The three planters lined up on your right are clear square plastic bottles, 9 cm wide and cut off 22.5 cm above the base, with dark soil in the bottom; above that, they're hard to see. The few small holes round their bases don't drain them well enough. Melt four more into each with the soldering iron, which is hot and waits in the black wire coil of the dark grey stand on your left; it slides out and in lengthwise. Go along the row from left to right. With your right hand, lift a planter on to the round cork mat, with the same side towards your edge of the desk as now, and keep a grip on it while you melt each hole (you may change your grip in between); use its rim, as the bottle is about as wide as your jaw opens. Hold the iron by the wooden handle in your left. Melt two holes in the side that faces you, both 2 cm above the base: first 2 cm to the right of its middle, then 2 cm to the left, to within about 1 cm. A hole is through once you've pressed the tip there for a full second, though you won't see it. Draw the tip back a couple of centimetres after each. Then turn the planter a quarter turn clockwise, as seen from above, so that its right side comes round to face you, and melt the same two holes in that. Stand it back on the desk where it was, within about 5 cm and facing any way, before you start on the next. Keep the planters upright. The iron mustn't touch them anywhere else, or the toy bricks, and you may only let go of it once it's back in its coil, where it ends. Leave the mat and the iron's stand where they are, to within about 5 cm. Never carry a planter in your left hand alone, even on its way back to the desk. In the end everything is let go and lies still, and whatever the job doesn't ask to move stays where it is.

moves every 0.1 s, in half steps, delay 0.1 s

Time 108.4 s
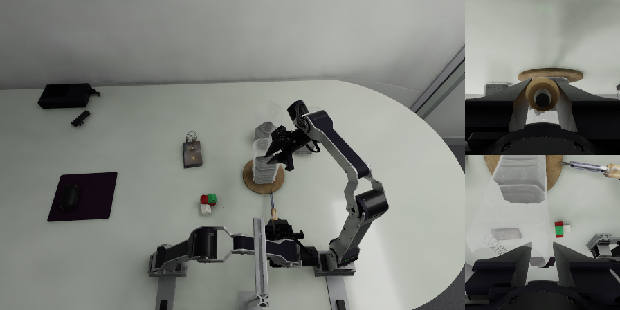C559 R528699362442582495506499400010 L537737320499561579400498500024

R497496497502500501491
R496496499
R496496500
R497496501
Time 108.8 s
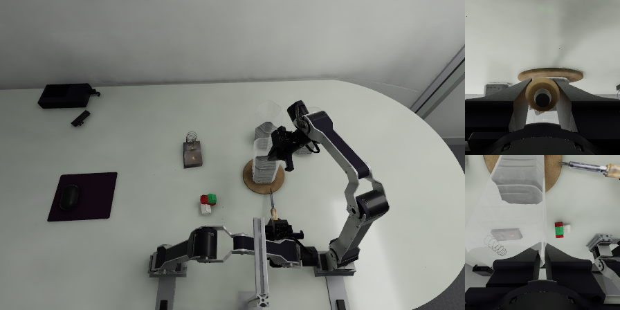C559 R528699361443582496506499400003 L537737320499561579400498500024

R499484502
R499470502
R500458500
R495446502
